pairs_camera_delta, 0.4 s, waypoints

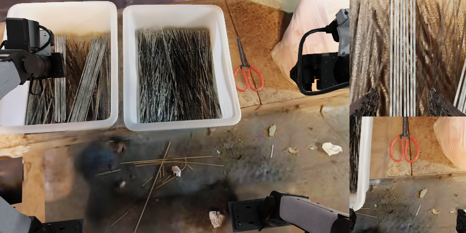R 298 -93 522, -11 -13 99, 99 -8 10, 94. L -362 -149 743, -11 -17 98, 99 -11 9, 48. Camera 743, 6 -34 -94

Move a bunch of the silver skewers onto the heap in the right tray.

L: position x=-3 y=+15 z=+37 rotation rx=-0.7 ry=-0.7 rz=-0.6 grip=-1
